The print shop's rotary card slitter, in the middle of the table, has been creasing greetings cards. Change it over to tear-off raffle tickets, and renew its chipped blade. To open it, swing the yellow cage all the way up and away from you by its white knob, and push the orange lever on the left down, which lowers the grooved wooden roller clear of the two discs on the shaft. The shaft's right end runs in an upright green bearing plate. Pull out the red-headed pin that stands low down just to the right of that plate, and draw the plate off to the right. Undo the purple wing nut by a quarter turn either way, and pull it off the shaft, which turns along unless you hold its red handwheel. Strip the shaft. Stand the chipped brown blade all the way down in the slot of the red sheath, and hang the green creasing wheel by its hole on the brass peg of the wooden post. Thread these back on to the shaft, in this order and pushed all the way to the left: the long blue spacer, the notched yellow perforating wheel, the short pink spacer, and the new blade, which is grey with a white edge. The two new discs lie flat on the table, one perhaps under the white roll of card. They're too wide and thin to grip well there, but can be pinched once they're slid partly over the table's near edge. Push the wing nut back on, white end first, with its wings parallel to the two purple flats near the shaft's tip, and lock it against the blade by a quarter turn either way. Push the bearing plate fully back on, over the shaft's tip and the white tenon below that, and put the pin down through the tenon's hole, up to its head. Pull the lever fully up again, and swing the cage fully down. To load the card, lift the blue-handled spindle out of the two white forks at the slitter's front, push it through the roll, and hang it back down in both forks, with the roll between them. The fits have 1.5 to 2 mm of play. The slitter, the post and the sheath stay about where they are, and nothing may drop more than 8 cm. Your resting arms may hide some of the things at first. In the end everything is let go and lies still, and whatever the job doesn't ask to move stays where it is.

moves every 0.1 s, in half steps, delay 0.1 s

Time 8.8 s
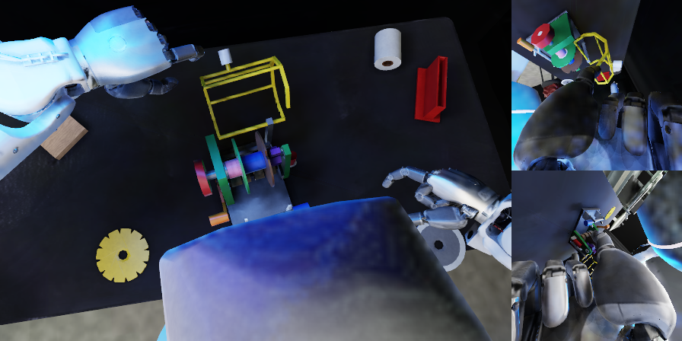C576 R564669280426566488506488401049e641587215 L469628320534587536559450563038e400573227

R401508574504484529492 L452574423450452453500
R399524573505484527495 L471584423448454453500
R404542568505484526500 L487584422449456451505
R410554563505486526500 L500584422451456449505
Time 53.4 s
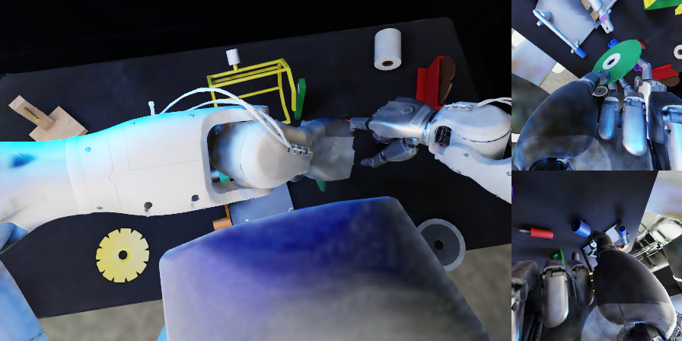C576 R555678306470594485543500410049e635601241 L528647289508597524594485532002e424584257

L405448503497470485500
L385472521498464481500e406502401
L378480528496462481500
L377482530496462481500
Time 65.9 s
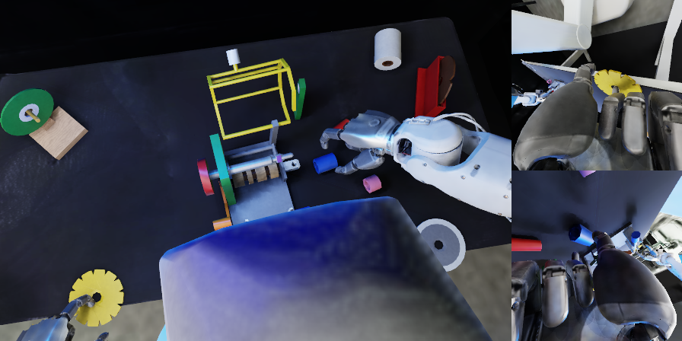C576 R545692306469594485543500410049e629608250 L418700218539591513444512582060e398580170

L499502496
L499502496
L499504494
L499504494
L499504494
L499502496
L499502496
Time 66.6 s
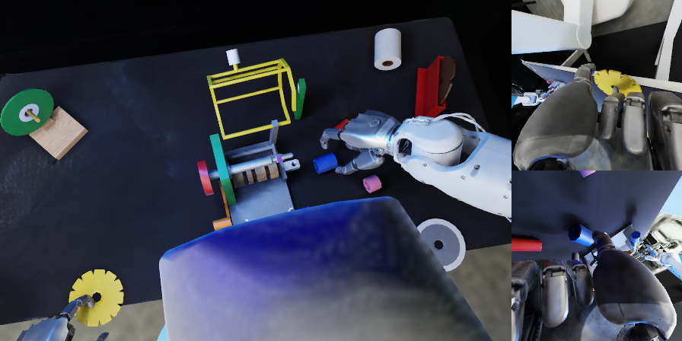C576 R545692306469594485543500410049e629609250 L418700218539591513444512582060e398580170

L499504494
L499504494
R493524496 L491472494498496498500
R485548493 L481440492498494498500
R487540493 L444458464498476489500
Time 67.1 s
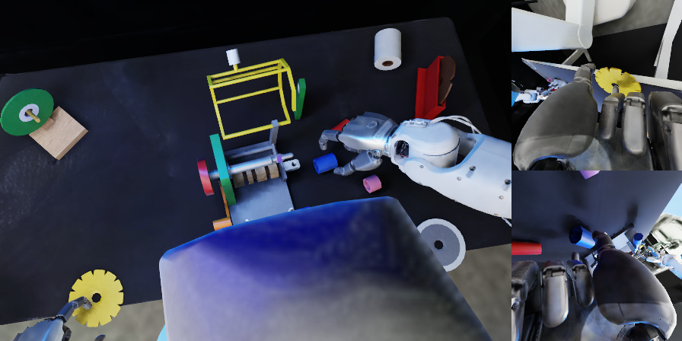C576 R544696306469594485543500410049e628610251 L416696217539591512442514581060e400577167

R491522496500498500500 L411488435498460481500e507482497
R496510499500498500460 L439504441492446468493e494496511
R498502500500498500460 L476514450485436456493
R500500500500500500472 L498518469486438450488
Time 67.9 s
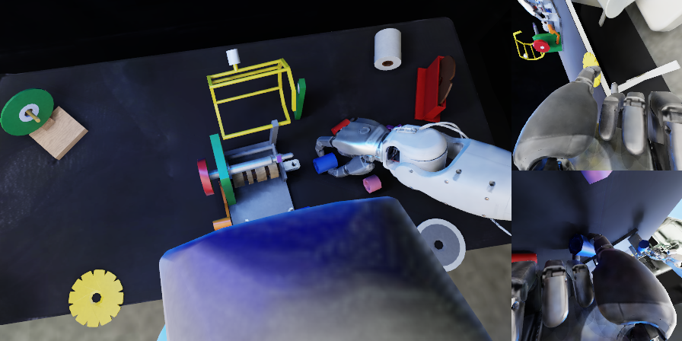C576 R542700305469594485543500410031e626612252 L405697202565561546428569511037e402578163

L517518518498442438494
L510518522502440441500
L505518527503440444500
L499516535507440444500
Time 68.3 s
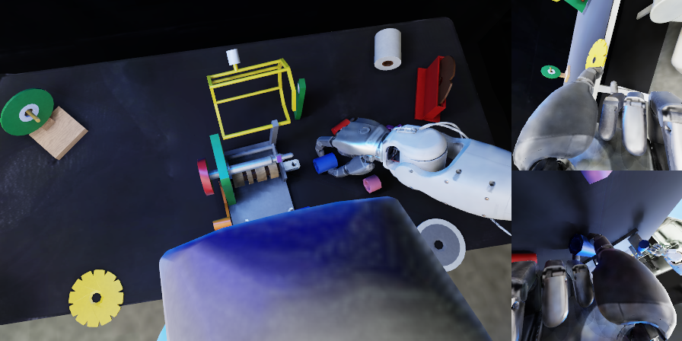C576 R542700305469594485543500410031e626612252 L407702206558531576469594485029e399586166

L494514540509438445500
L497506526506466471500
L500500508503494496500
hold
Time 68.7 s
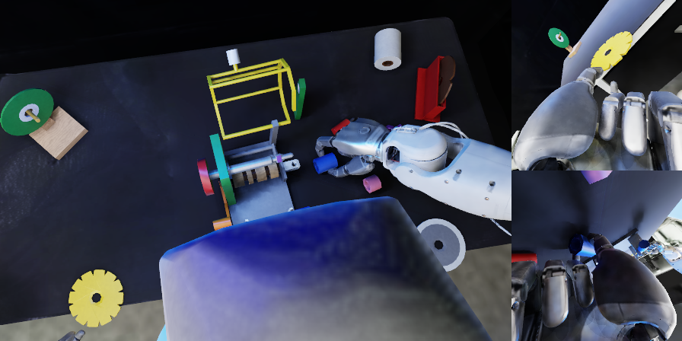C576 R542700305469594485543500410031e626612252 L406704211536513592503599485029e400594165

hold
hold
R501464496503500505490 L509500524
R502428492506502509490 L518500551
R478412496501508504490 L514500542
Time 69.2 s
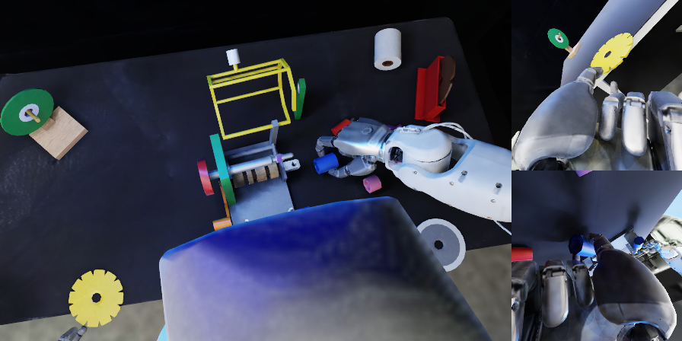C576 R542695304467593486543502410031e627610251 L408704215536513592503599485029e399594166

R456406497496512499490 L508500522e489500524
R444420503497512495490 L502500511498500498472e489500522
R442436506498512491490 L502500502500502498472
R465466503499504496490
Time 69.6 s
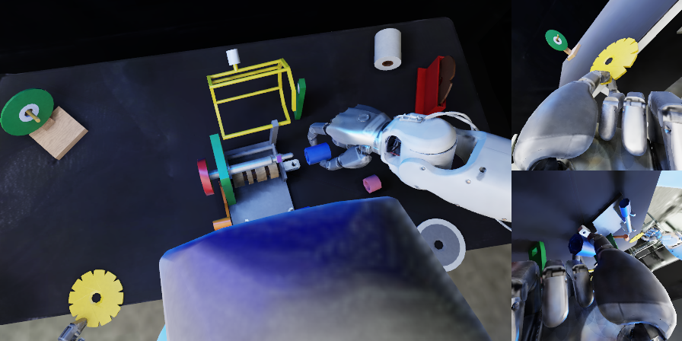C576 R532677304467594488535500406031e629606250 L409704220536513592504599485002e398594170

R494492501
hold
hold
hold
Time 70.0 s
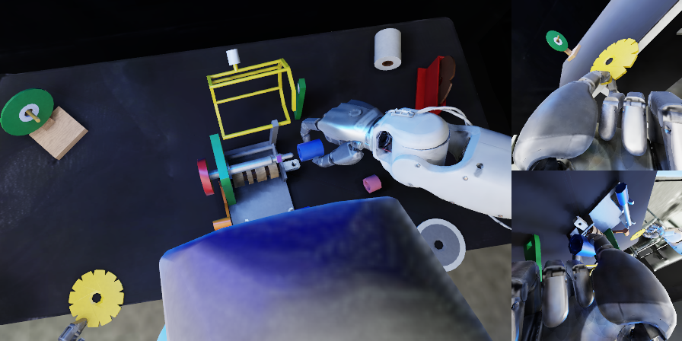C576 R530674305468594488534499406031e628606252 L409704220537512592504599486002e398594170

hold
R482500496
R465500491500502500490
R458500487
R455500489
R461500490
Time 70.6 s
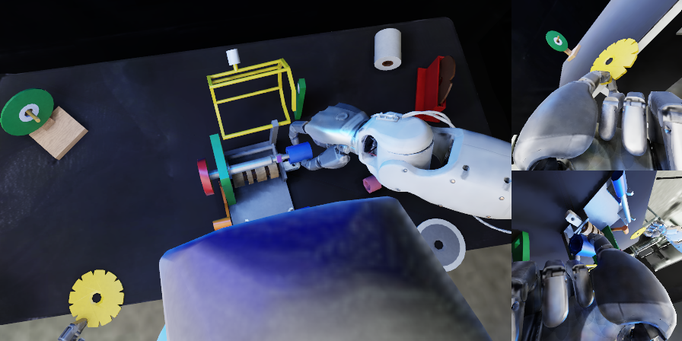C576 R523674303468594488533499406031e625608255 L409704220537512592504599486002e398594170

R469500492
R475500493
R475500493
R465500491
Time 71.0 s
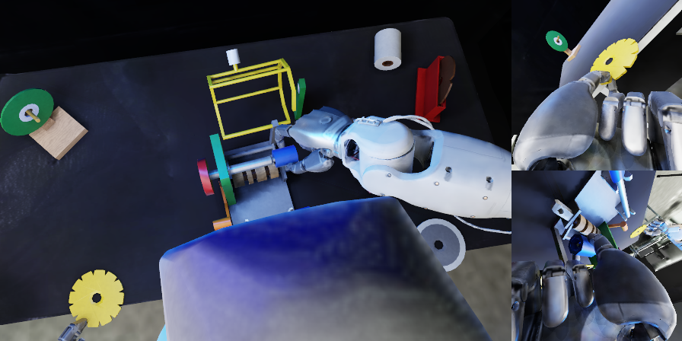C576 R516674301468594488533499406031e621611259 L409704220537512592504599486002e398594170

R457502489
R450502486
R444500484
R442500484
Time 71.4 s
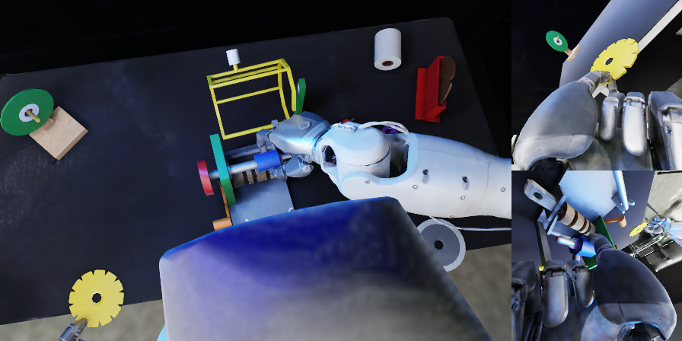C576 R506674298468594488533499406031e615614263 L409704220537512592504599486002e398594170

R440500484
R454500486
R469500490
R486502497
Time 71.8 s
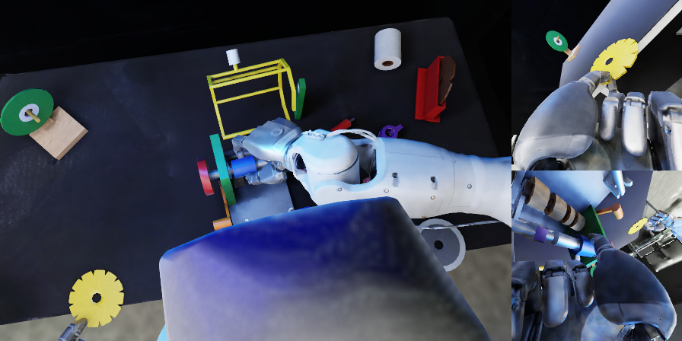C576 R495674295468594488533499406031e607618268 L409704220537512592504599486002e398594170

hold
hold
hold
R498500500500500500518
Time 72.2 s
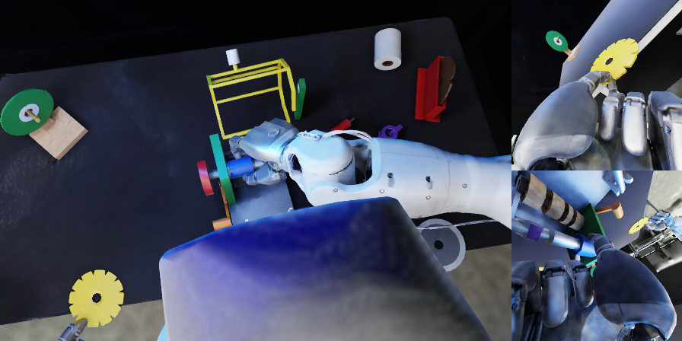C576 R495674295468594488533499406031e606618269 L409704220537512592504599486002e398594170

R498500500500500500518
R498500498500500502515
hold
hold
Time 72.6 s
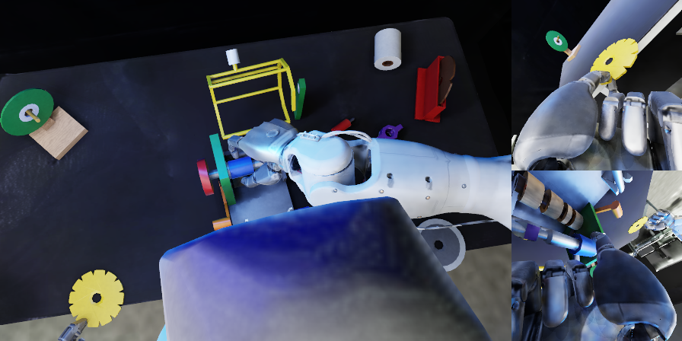C576 R494674295467594488533499406043e606618268 L409704220537512592504599486002e398594170

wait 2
R518466504
R533430507502498500500
R565436501504496503500
R594452491505494505500
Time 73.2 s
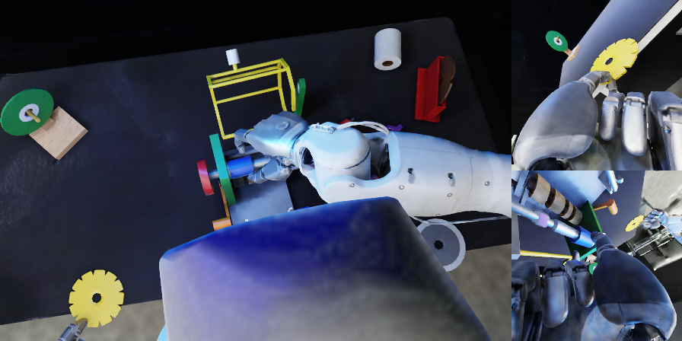C576 R500665295467594488535500406043e612613266 L409704220537512592504599486002e398594170

R610482492502494500500
R614506493496496497500
R611526494493498496500
R609540496493496496500
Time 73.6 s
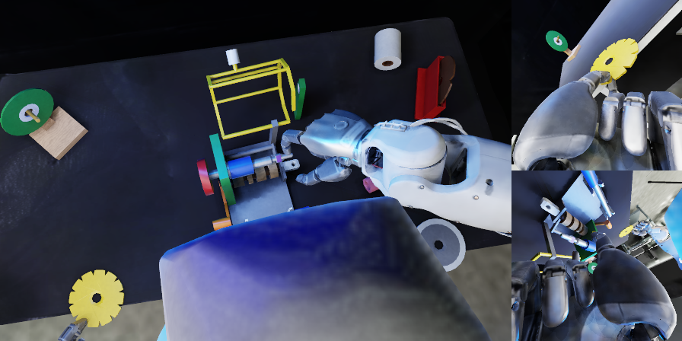C576 R523662293467593486539500408043e629604251 L409704220537512592504599486002e398594170

R605548497493496496505
R602554498493498496505
R598560500495496497500
R596564501496496497500
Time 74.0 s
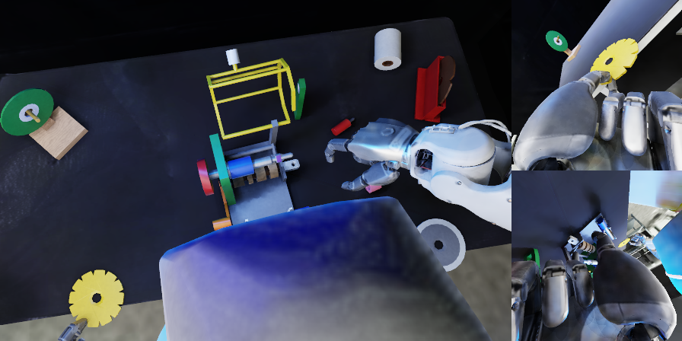C576 R546673293470593480542494409047e636599239 L409704220537512592504599486002e398594170

R593566505500496498500
R591568506504494499500
R576558507507492504500
R564546509511492506500
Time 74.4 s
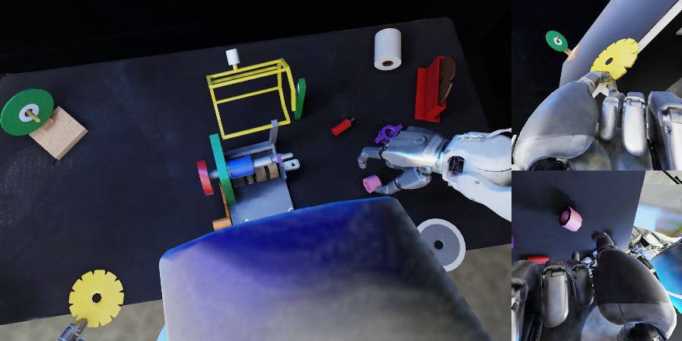C576 R566687294471594481546496411047e638598235 L409704220537512592504599486002e398594170

R534524505506496501500
R506506499
hold
hold
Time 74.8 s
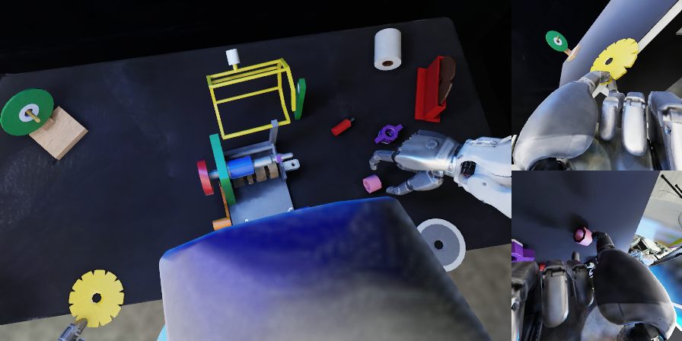C576 R572692295470594483548499412047e638599235 L409704220537512592504599486002e398593170

hold
R493524496 L500470502
R483548492 L499440504502502502500
R485538493 L501422527516526511500
R493522496500500502500 L497408553531546521500
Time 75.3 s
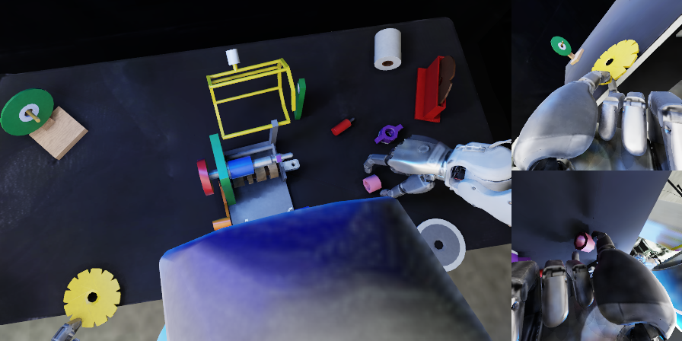C576 R570698294470594483548499412047e636602237 L409695222541510590500599489002e398587169

R498510500502500502460 L515406568538552522500
R498502500500500500460 L528408573541556521500e499480506
R500500500500500500473 L548412573537554518500e495486513
R500500500500500500473 L568422569534552515500
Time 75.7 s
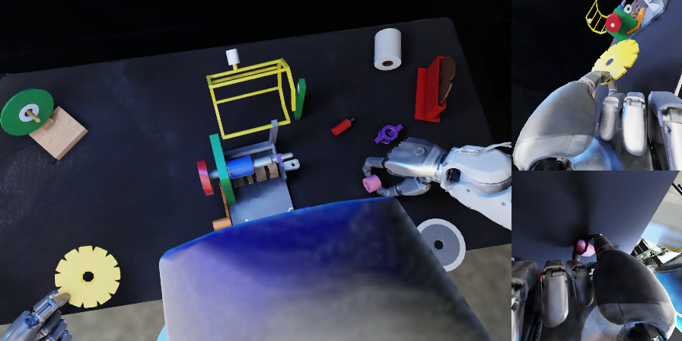C576 R569700294470594483548500412031e636603238 L414675237574497567485597520002e400581166

R500500500500500500473 L577428565532548513500
L586434560528544512500
L595442556526540511500
L599446553525538509500
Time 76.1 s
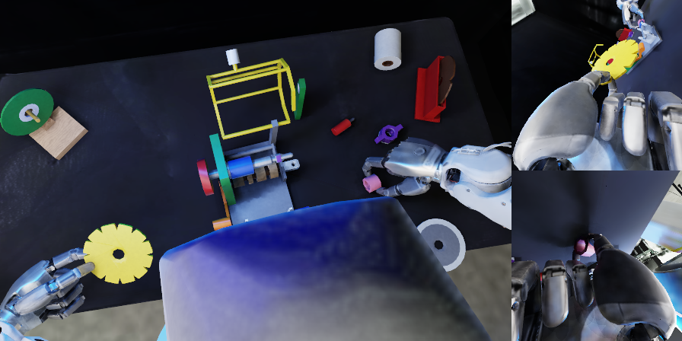C576 R569700294470594483548500412031e636603238 L432660251593495536487587547002e399582168

L604452550524538511500
L608458549524536513500e479518551
L611462545522534511500e477522563
L614466542520534510500
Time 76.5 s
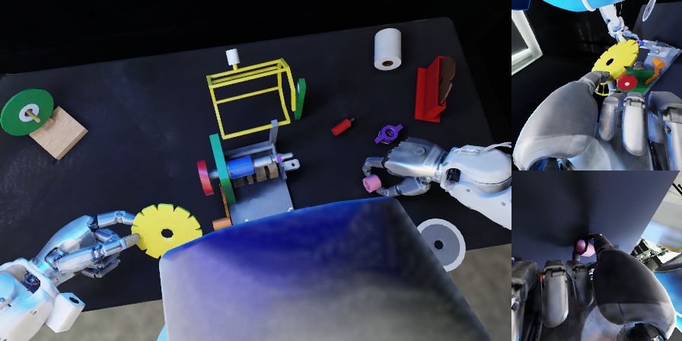C576 R569700294470594483548500412031e636603238 L455650262600500508495576564002e395586177

L616470540524534513500
L619474539526534513500
L619478539525534515500
L621482537527534516500
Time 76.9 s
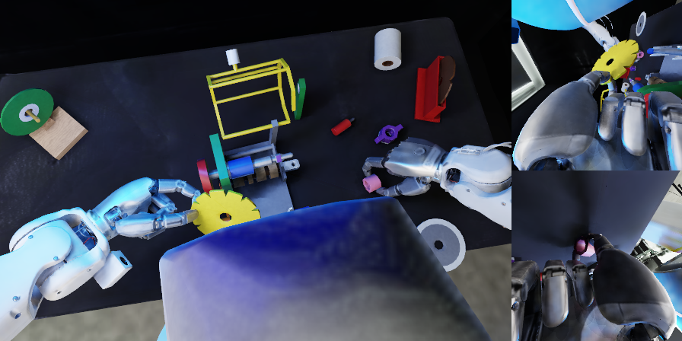C576 R569700294470594483548500412031e636603238 L480644271598512484505564577002e392593196

L621486537531536517500
L623488535533538519500
L623494537539542520500
L621500537545546521500
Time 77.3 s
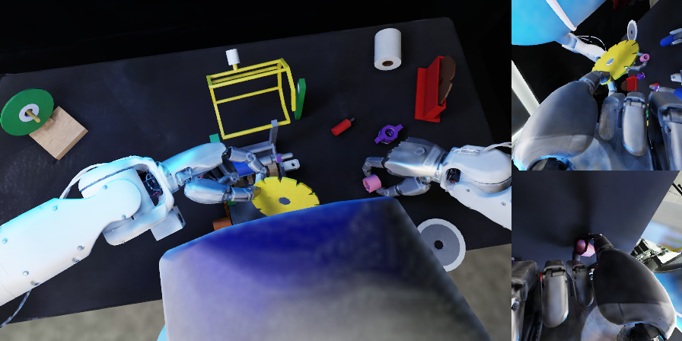C576 R569700294470594483548500412031e636603238 L506642280587533464519545587002e398599224

L611510535552550525500
L599518535558554528500
L574522529559554528500
L554528527561554529500
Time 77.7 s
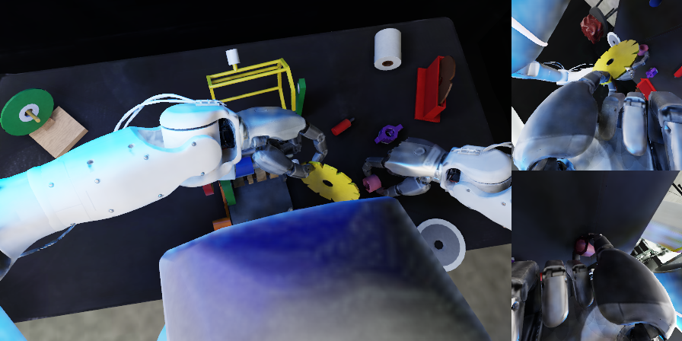C576 R569700294470594483548500412031e636603238 L528646289561566457547514587002e415598250

L529532526563550531500
L512534523563548529500
L493536523563546529500
L480540520565544530500
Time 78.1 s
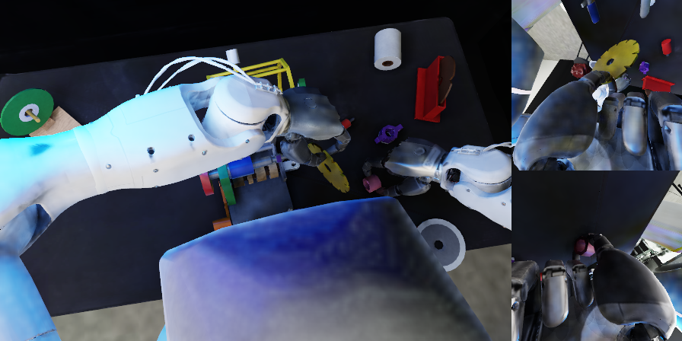C576 R569700294470594483548500412031e636603238 L533654295529594481576490564002e428591260

L465540519567542530500
L454542517569540531500
L474522509538522516500
L496502501505504503500
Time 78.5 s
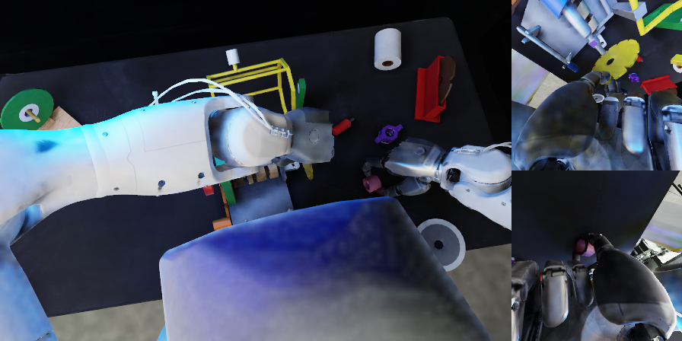C576 R569700294470594483548500412031e636603238 L525663299508597523594485532002e430583262

hold
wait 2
L491502496498498508500
L480504490495498515500
L474502489496500509500
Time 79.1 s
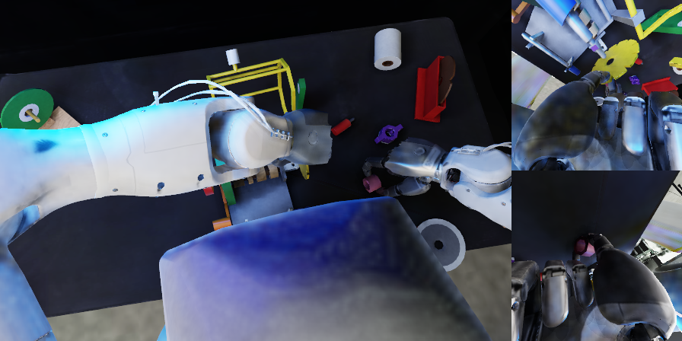C576 R569700294470594483548500412031e636603238 L523663299503597523594489531002e430582261

L469500492
L467500493
L467500491
L480500496
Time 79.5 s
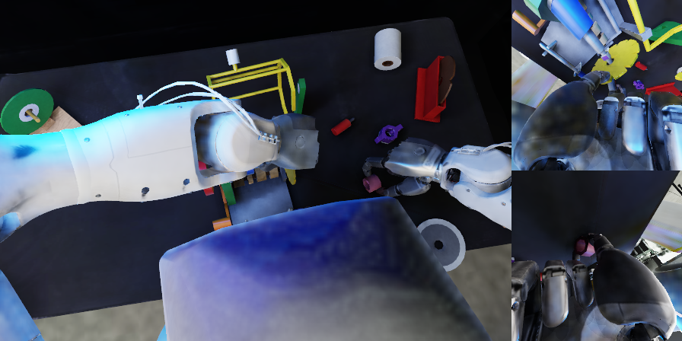C576 R569700294470594483548500412031e636603238 L517663296501598522595492531002e426581259

L496500501
hold
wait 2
L491500496
L483498492
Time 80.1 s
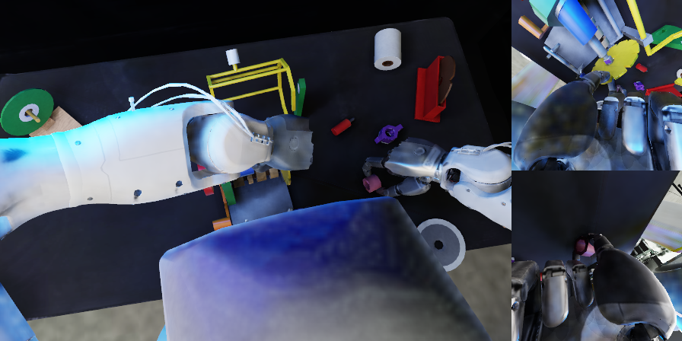C576 R569700294470594483548500412031e636603238 L515663296501598522595492532002e424580258

L479500494
L477502493
L475500493
L475500495
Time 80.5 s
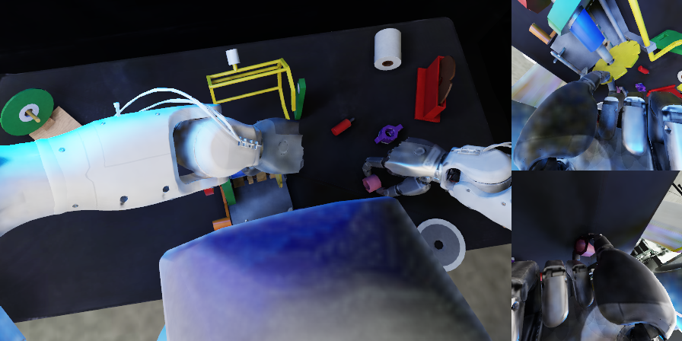C576 R569700294470594483548500412031e636603238 L511663295501598522595492531002e421580255

L463500492
L449500488
L459500490
L475500495
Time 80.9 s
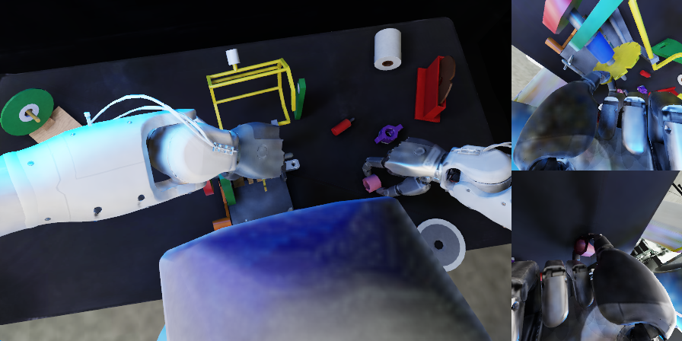C576 R569700294470594483548500412031e636603238 L503663293501598522595492531002e415579250

L488500498
hold
hold
hold
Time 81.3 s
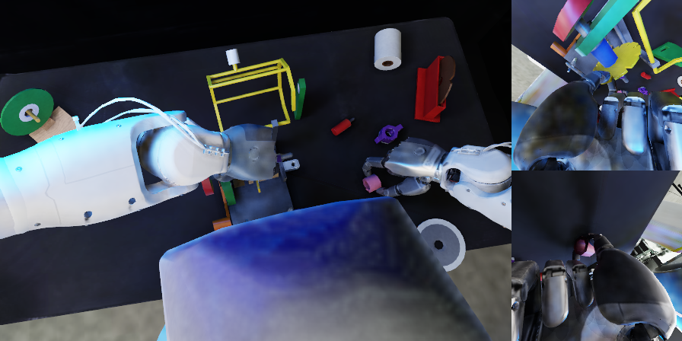C576 R569700294470594483548500412031e636603238 L500663292501598522595492531002e413579249

L500502500500500502520
L500500500500500502520
L500500500500500500512
hold
hold
